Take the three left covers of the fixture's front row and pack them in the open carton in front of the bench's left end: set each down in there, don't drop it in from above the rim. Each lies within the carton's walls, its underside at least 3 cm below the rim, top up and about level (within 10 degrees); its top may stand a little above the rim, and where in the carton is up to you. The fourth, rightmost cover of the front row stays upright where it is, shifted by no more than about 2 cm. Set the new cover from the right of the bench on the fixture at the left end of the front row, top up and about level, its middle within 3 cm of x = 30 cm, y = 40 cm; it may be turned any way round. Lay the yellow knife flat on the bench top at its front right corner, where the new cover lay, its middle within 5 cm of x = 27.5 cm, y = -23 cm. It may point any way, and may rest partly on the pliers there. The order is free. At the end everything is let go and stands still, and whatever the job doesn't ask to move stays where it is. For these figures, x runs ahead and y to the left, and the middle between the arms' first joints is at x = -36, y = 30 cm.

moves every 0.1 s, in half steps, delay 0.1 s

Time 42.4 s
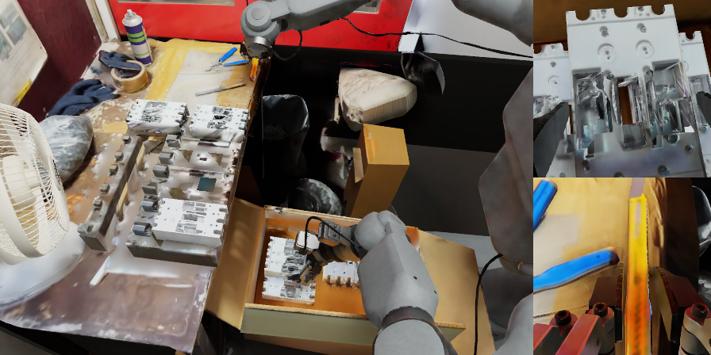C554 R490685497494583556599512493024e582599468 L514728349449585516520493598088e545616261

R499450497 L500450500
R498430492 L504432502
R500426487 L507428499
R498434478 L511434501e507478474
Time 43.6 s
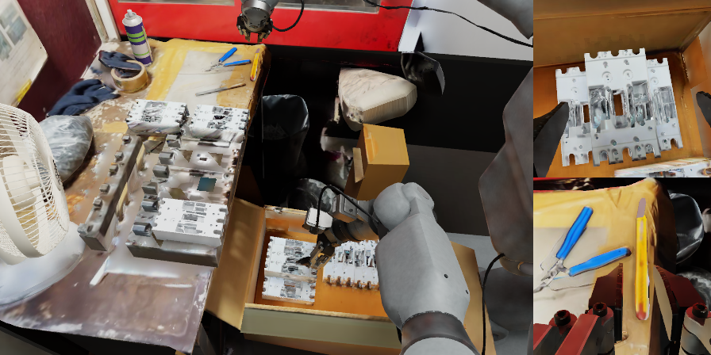C554 R490659489493583556599512493025e582584468 L517703349449584516520493598088e545606253

hold
hold
hold
hold
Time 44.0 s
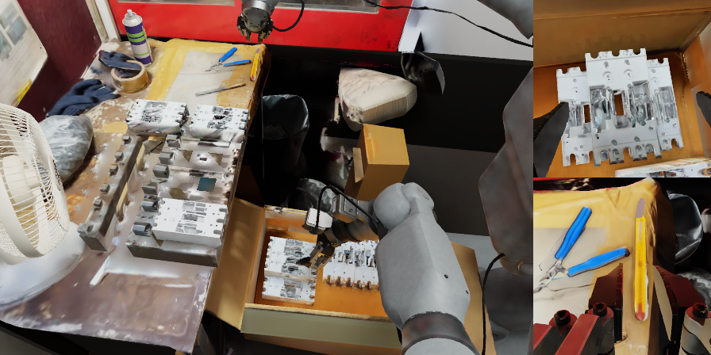C554 R490659489494583556599512493025e582584468 L517703349449585516520493598088e545606253

hold
hold
hold
hold
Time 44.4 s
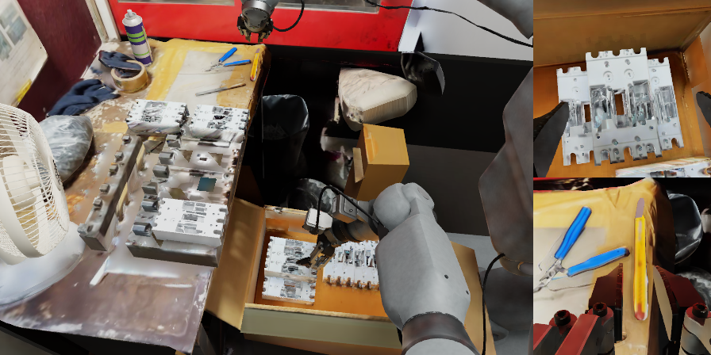C554 R490659489494583556599512493025e582584468 L517703349449585516520493598088e545606253

hold
hold
hold
hold
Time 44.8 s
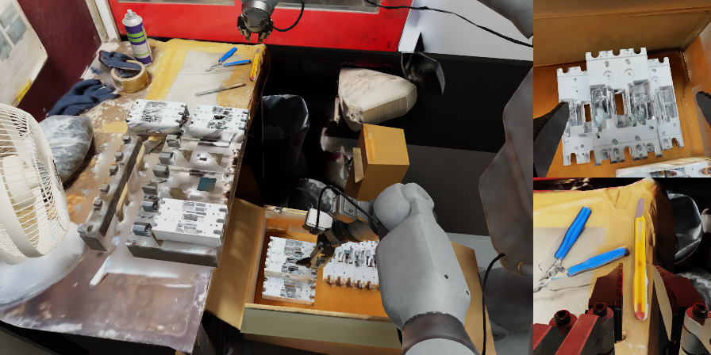C554 R490659489494583556599512493025e582584468 L517703349449585516520493598088e545606253

done
